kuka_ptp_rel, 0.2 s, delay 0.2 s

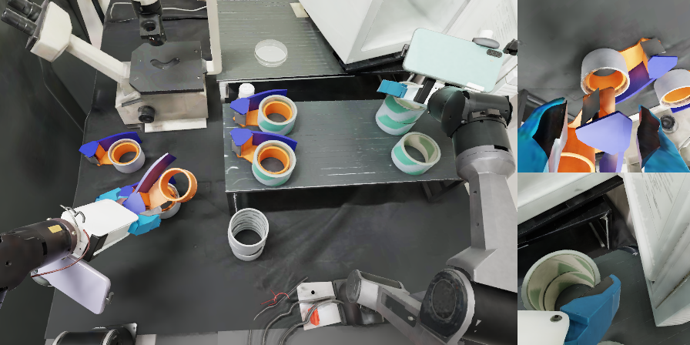R joints -21 73 -66 -6 37 146, 387 -458 238, 67 -41 -63, -52 -86 1, 113. L joints -3 50 -46 -10 60 -10, 251 174 130, 49 -25 -83, 59 80 11, 57. Camera -3 5 714, 45 -14 -88, -18 -98 7

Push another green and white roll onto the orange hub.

R: PTP_REL {A1 -0.49, A2 0.14, A3 -0.47, A4 1.35, A5 0.65, A6 -1.34}
R: GRIP(73.4)
L: GRIP(23.9)
